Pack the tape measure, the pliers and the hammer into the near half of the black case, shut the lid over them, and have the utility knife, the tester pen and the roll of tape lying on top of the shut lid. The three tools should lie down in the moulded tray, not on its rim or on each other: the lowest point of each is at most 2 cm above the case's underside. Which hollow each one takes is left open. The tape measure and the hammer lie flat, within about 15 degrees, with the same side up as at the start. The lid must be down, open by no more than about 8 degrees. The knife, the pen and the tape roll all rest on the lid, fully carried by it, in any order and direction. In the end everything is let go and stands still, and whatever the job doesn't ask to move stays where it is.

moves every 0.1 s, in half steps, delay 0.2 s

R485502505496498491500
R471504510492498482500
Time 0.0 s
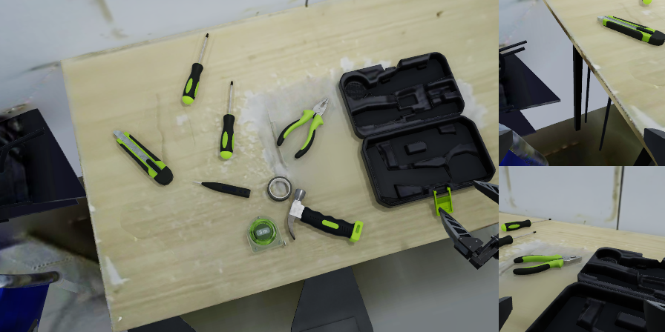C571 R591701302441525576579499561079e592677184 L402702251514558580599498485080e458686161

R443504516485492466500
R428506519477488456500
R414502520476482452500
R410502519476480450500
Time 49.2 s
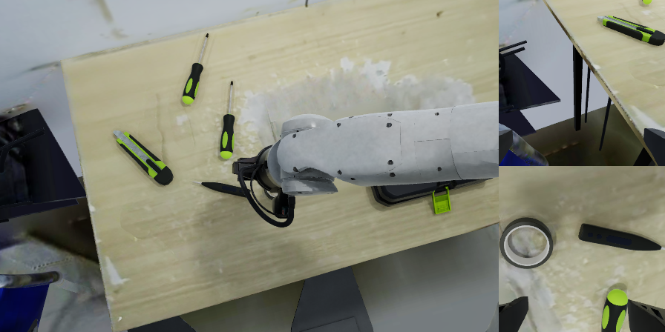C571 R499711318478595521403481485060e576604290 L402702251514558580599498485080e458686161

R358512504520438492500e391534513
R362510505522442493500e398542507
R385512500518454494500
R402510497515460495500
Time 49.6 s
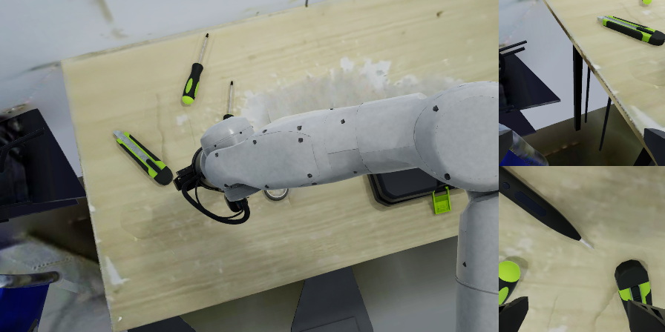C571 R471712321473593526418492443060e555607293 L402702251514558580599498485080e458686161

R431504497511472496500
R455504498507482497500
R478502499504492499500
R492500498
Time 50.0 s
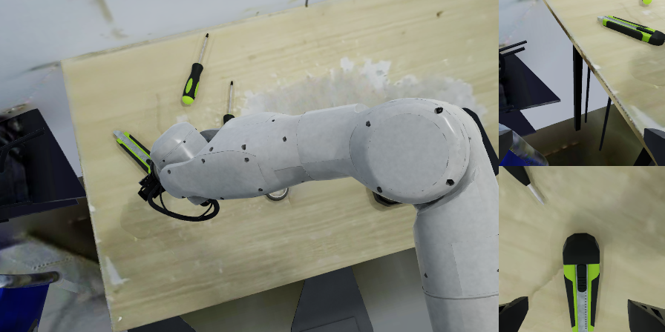C571 R457714321470592527432499427060e543611292 L402702251514558580599498485080e458686161

Re503508503
Re505508503
hold
hold
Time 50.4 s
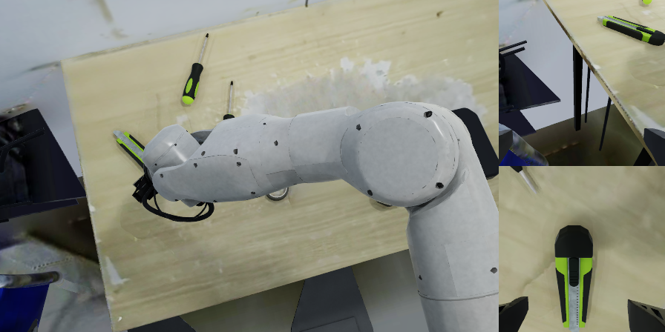C571 R456714321470591528432500426060e541613292 L402702251514558580599498485080e458686161

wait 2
R494522511
R486542517
R477572522
R468590524
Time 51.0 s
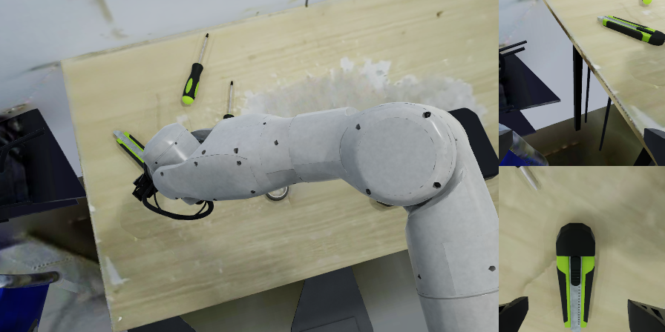C571 R455717323470591528432500427060e539617291 L402702251514558580599498485080e458686161

R471588518
R476576509e468576487
R483552504e480556489
R488538499
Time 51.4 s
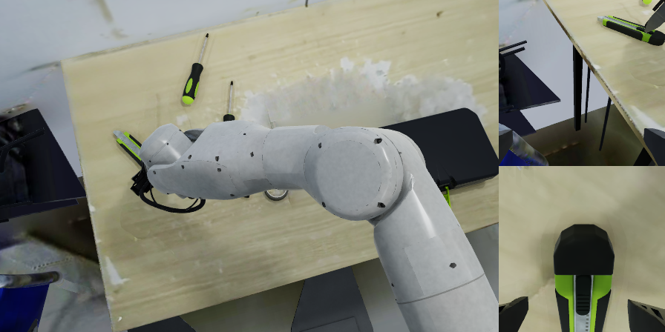C571 R450732329470591529432501426060e533628290 L402702251514558580599498485080e458686161

R492518498
R497506497
hold
hold
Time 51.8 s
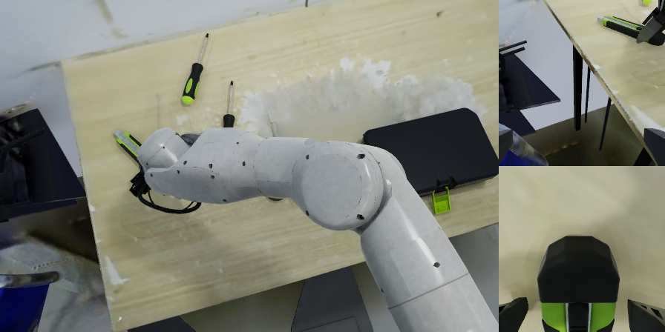C571 R448737329470591528432500427060e530634289 L402702251514558580599498485080e458686161

hold
R498500500500498500460
R498500500500498500460
R498500502500500500460
R500498502500500500463
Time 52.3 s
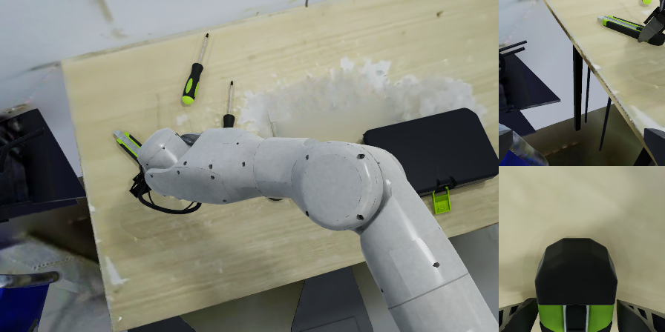C571 R448737329470591527433500426038e530634289 L402702251514558580599498485080e458686161

R500500500500500500463
R500500500500500500463
R498482500
R500466502
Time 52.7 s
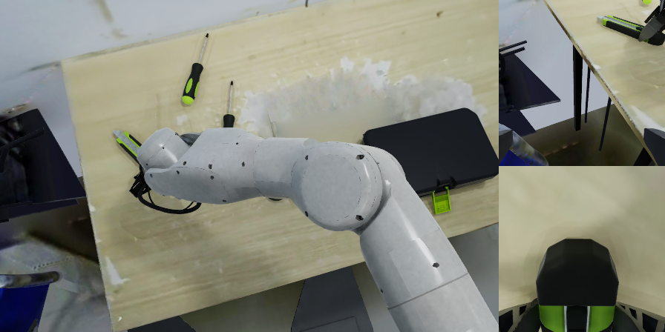C571 R448737329470591527433500426038e530633289 L402702251514558580599498485080e458686161

R499442506
R500430508
R498438508
R498456508
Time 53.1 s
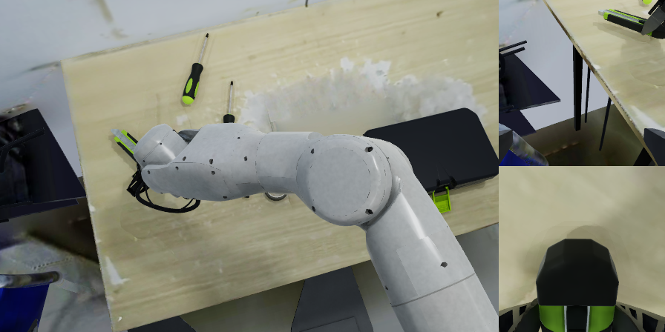C571 R448728328470592527433500426038e532629290 L402702251514558580599498485080e458686161

R501478506
R499490504
R499496504
R500496502
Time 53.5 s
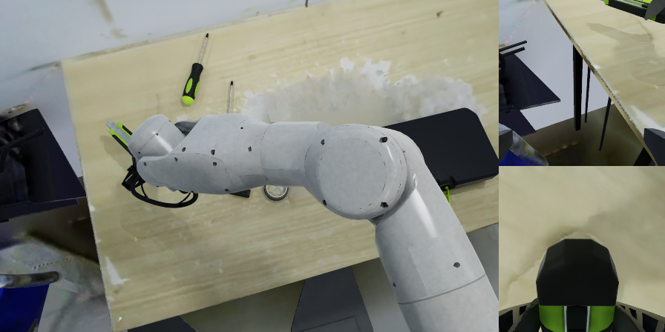C571 R448723329470591527433500426038e534624290 L402702251514558580599498485080e458686161

hold
R500496502
R499496504
R499496504
R500496502
R500498502
R499496504
R499496504
R499496504
R499474504
R502450502
R533422509500496500490
R565408514500490500490
R605432525502486500490
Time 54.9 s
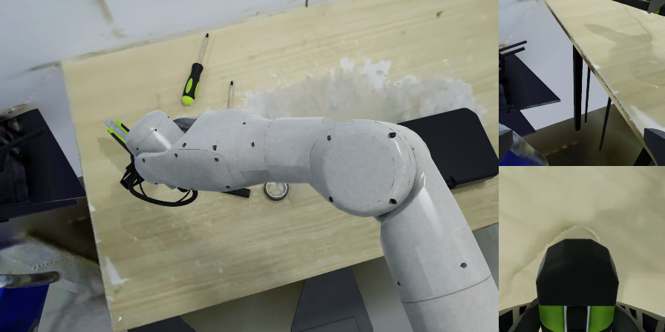C571 R450716327470592525434500425038e539619291 L402702251514558580599498485080e458686161

R629464526502482500490e634468517
R648490524498482498490e643488511
R647494522498484500490
R647494522498484500490
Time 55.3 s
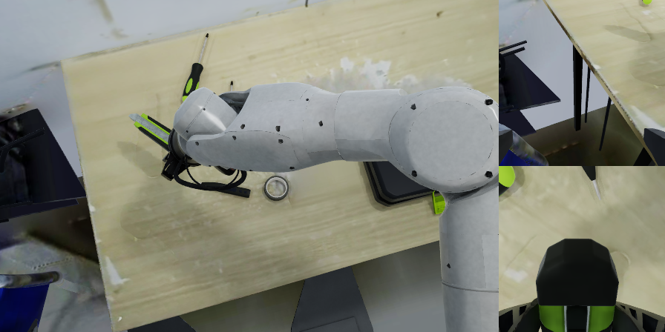C571 R473708329468592521447501415038e559610293 L402702251514558580599498485080e458686161

R645492521498484500490
R644490523500484500490e622500465
R643490521500484502490e618506458
R643494519500486502490
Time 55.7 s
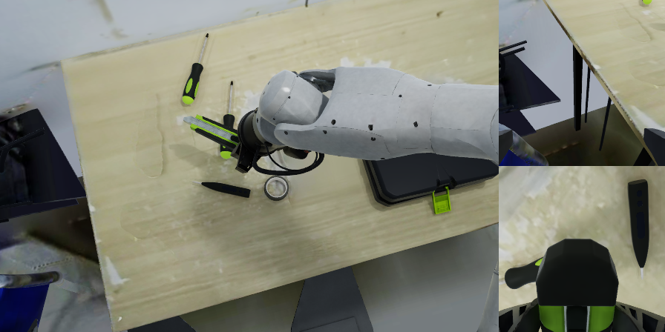C571 R501709332467593515461501408038e582609289 L402702251514558580599498485080e458686161

R645494521500484502490
R641490520502482502490
R642490525502484502490
R639490522502484502490e566516451
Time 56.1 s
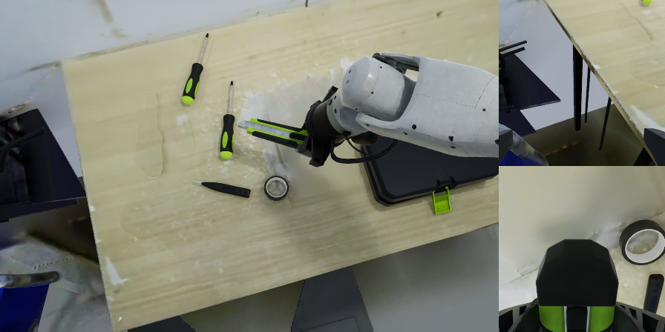C571 R530709334465593508475499403038e601609281 L402702251514558580599498485080e458686161

R640490524503484503490e559522453
R641494520501484504490
R643496519502484502490
R641496520502484502490
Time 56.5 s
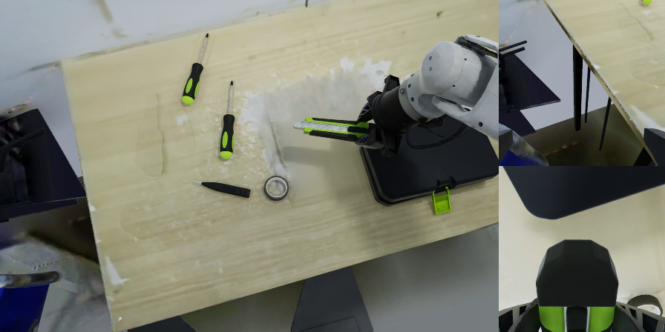C571 R557708336462593502490499400038e611611273 L402702251514558580599498485080e458686161

R642496516502484502490
R636502515500484502490
R628506511500486502490
R600530509500490500490e489540522
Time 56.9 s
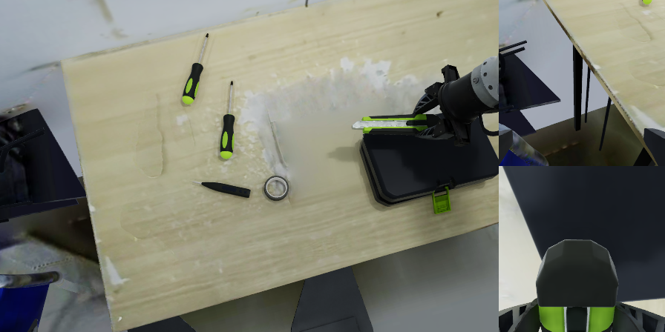C571 R585707339460591498505500400038e614615271 L402702251514558580599498485080e458686161

R574550506500492498490e481548529
R540564494496496499490
R520564494
R503546497
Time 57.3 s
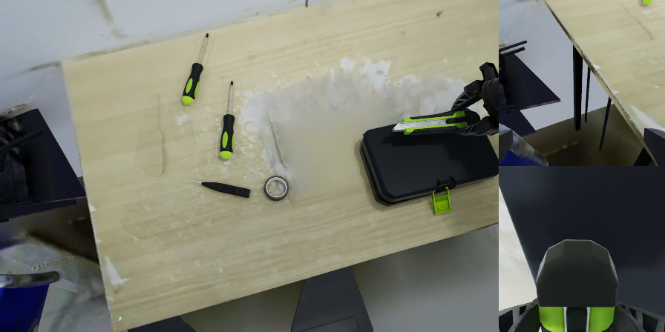C571 R600714341459591496511501401038e612622275 L402702251514558580599498485080e458686161

R501534496
R498516500
R498506502
R499498504
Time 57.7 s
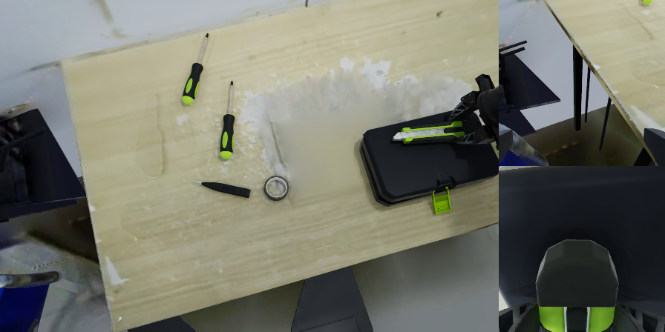C571 R601721340460591495511499401038e609626277 L402702251514558580599498485080e458686161

R499498504
hold
hold
hold
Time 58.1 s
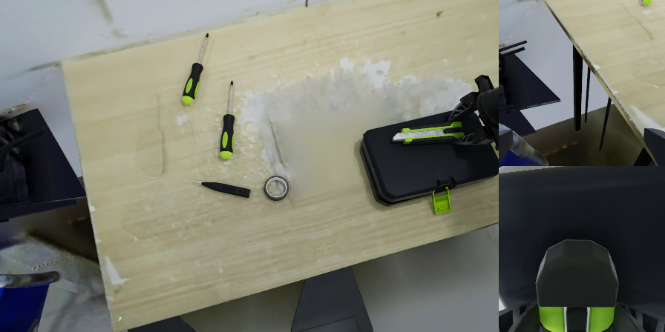C571 R601721341459591495511500401038e609626278 L402702251514558580599498485080e458686161

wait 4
R500500500500498500516
R500500500500498500516
R500500500500500500514
hold
hold
hold
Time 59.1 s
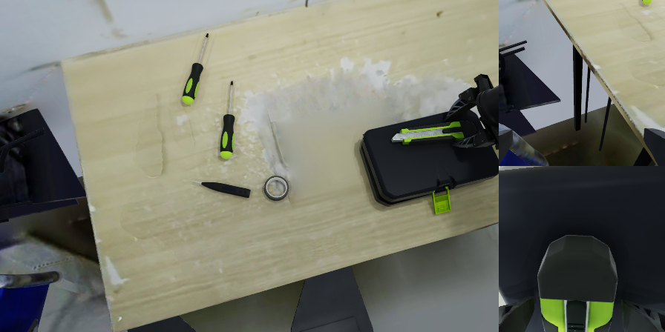C571 R601721341459591495512500401053e609626277 L402702251514558580599498485080e458686161

hold
R500476500
R500452500
R470426498501502496500
R439414491501506494500
R392436489505506495500
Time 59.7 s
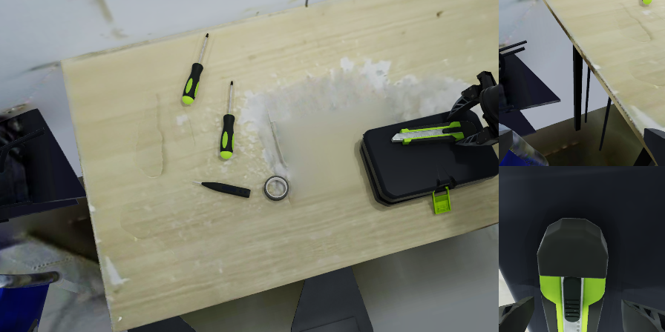C571 R600714339462592493510497401052e611622275 L402702251514558580599498485080e458686161

R370472484504508491500
R359496469501506488500
R362500468501506488500
R362500468499506487500e475488523
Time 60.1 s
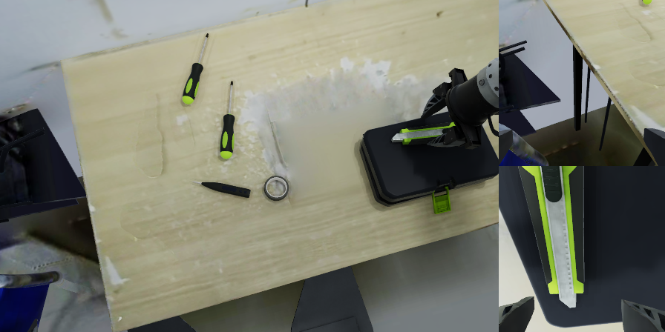C571 R576708335469595496502497400053e614614270 L402702251514558580599498485080e458686161

R362502468499506487500e461492537
R362512464497504487500
R366516459497504485500
R361514462499506484500
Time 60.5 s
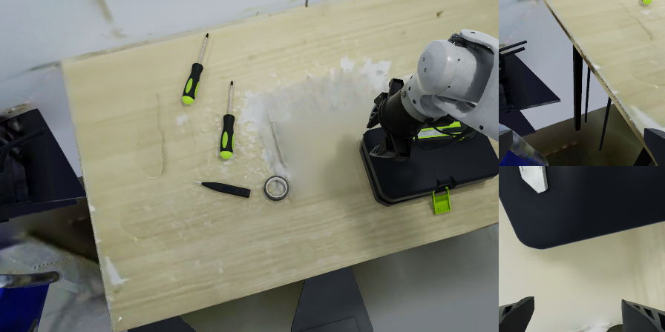C571 R549708330477597498494497400053e607611276 L402702251514558580599498485080e458686161

R362516458497506485500
R362516458497504485500
R364518458497504485500
R365518461499504485500
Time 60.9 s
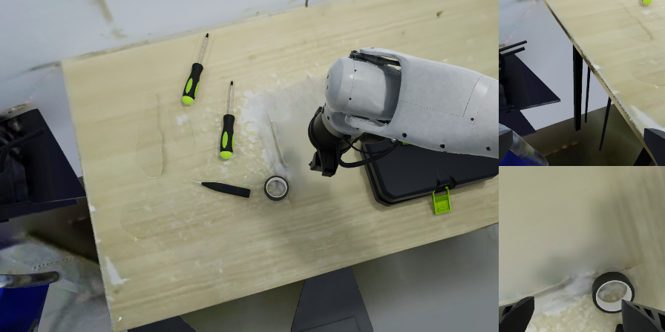C571 R522709324487599500486498401053e591611287 L402702251514558580599498485080e458686161

R369518461499506485500e354488532
R387514465499504487500e358472514
R406504480504500489500
R435500490504500493500
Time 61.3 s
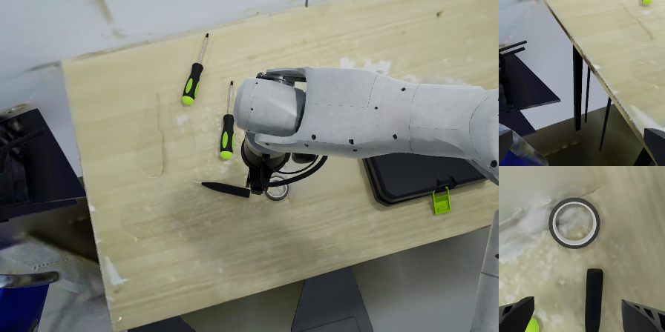C571 R498712317496600498479497402053e569611293 L402702251514558580599498485080e458686161

R457504491e434482492
R480502498e463484492
R491496502
R497498503
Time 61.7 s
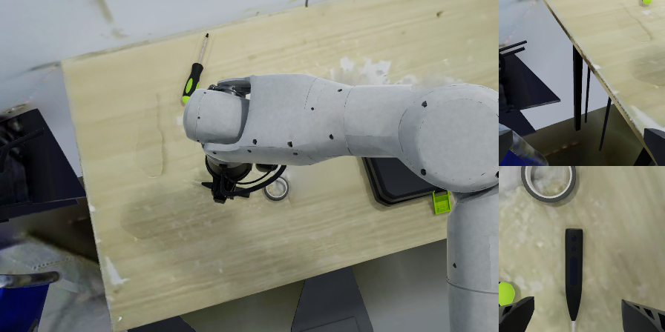C571 R488713315500600499479499402053e555608293 L402702251514558580599498485080e458686161

hold
hold
hold
hold
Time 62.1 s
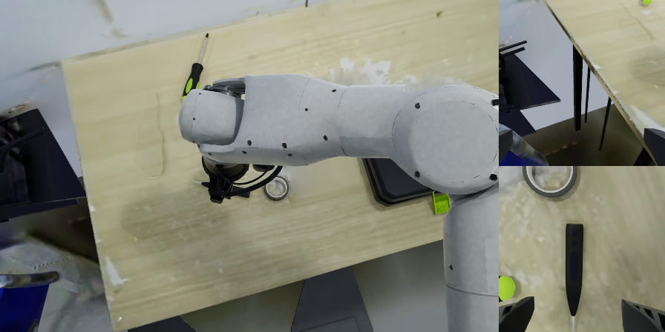C571 R488712315500600499479499402053e553609293 L402702251514558580599498485080e458686161

R500524502500502498491
R502546502500502498491
R502580498500502500495
R500598498e461542502
R503594495e453536498
R499574494
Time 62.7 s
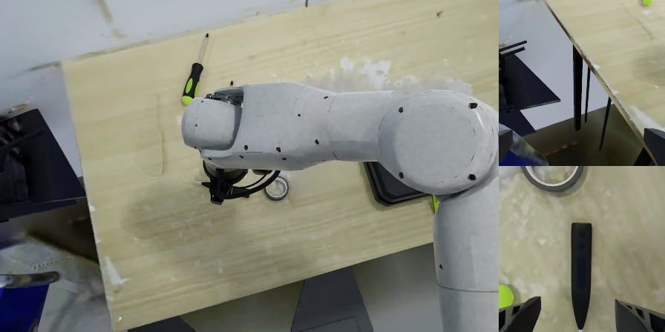C571 R488726317499600500477500403044e550614294 L402702251514558580599498485080e458686161

R497548495
R501536494
R500518498e480502496
R501508496e483496494
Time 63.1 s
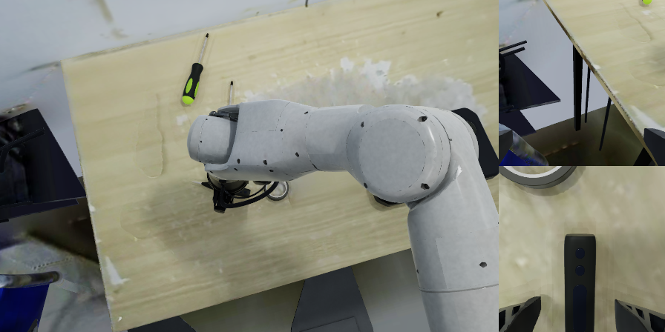C571 R488736316500600500477500403044e544619293 L402702251514558580599498485080e458686161

hold
R496498501
hold
hold
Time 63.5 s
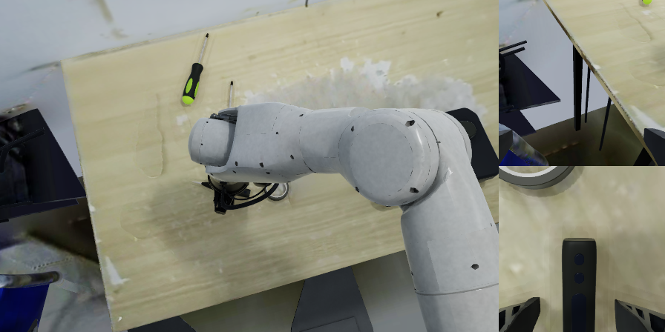C571 R488737316500600500478500403044e542619293 L402702251514558580599498485080e458686161

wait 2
R500500500500502500460
R500500500500502500460
R500500500500500500469
R500500500500500500483
R500500500500500500483
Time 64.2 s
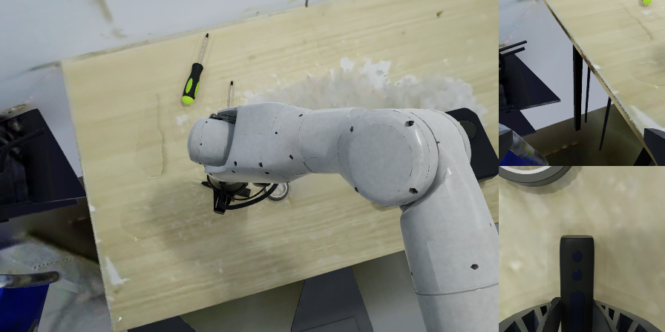C571 R488737316500600500477500403017e542619293 L402702251514558580599498485080e458686161

R500500500500500500483
R500484500
R500466500
R500444502
R501432504e499438487
R501442506e491442484
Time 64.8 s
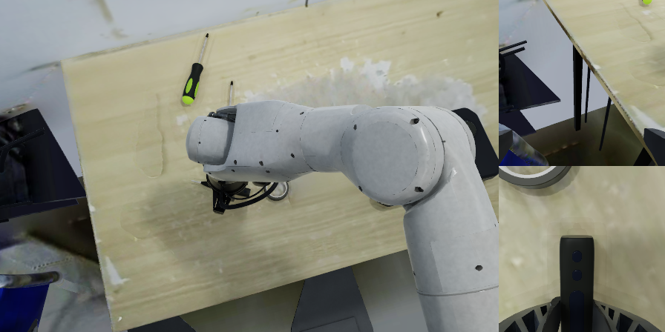C571 R488732315500600500477500403017e543615292 L402702251514558580599498485080e458686161

R500456510
R497478503
R500492502
hold
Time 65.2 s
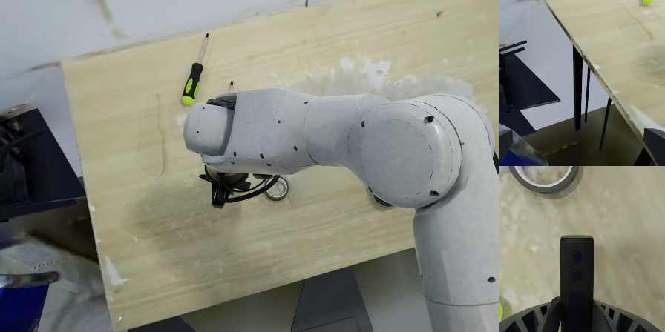C571 R488724316500600500477500403017e543607291 L402702251514558580599498485080e458686161

hold
R502474498
R502450498
R531420507500498500490
R565406512500496500490e549410472
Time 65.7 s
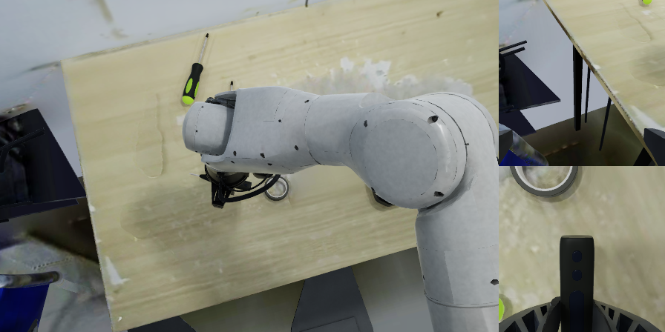C571 R488720315500600500477500403017e545603289 L402702251514558580599498485080e458686161

R610434522504494501490e573420473
R634466525506492501490
R646490515500492500490
R642492516500494502490
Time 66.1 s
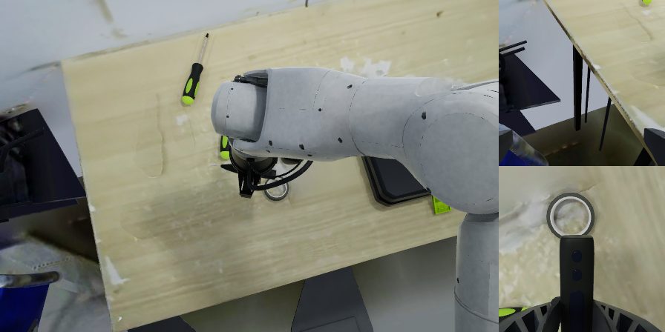C571 R508709317501600500483500401017e556591285 L402702251514558580599498485080e458686161

R642494514500494502490
R642494514500494502490
R640494514500492502490
R640494514502492502490e591496467
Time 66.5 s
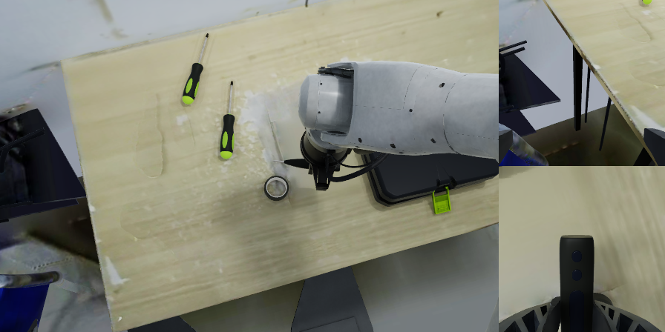C571 R537708320501600500491500400017e574587282 L402702251514558580599498485080e458686161

R640494514502494502490e586500463
R637496511499494504490
R638496516502494502490
R639496518502494502490
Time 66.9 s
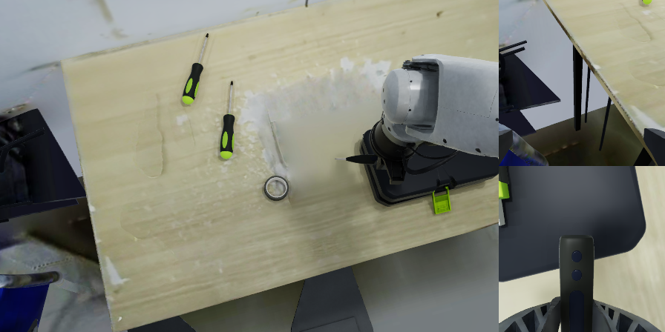C571 R566708322501600499499499400017e589586276 L402702251514558580599498485080e458686161

R634496515502494502490
R628498515502494500490
R600518511502496500490
R580540509500496500490
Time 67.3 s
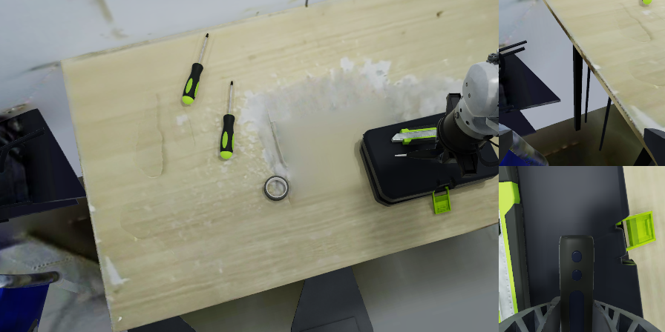C571 R593708325501600500505499400017e599588271 L402702251514558580599498485080e458686161

R545556500
R524562495
R503550495
R503536495
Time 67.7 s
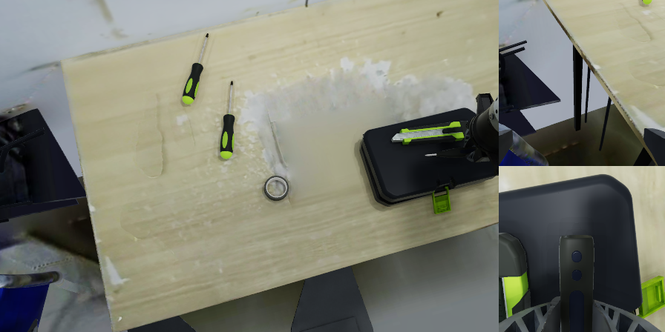C571 R603716327501600500507500400017e602594273 L402702251514558580599498485080e458686161

R501518496
R501508496
hold
hold
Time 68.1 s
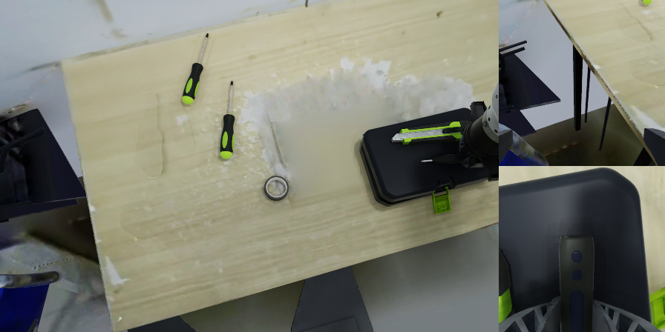C571 R604720326501600500507499400017e602597275 L402702251514558580599498485080e458686161

R500502500500500502516
R500502500500500502516
R500500498500500500514
R500500498
hold
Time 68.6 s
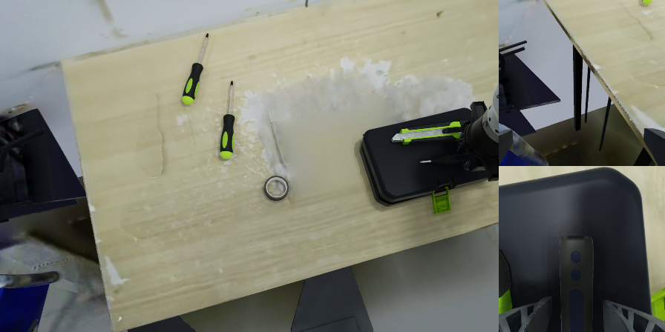C571 R604721326500600499507499400032e603597275 L402702251514558580599498485080e458686161

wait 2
R500476500
R500450500
R463428502502518500500
R426418500504538501500
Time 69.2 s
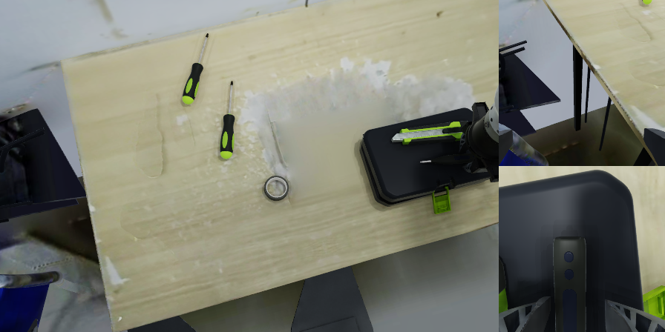C571 R604717325500600499507498400033e602595273 L402702251514558580599498485080e458686161

R386450496502552500500
R364484493502562500500
R357510479500566502500
R361518472498566502500e473510529
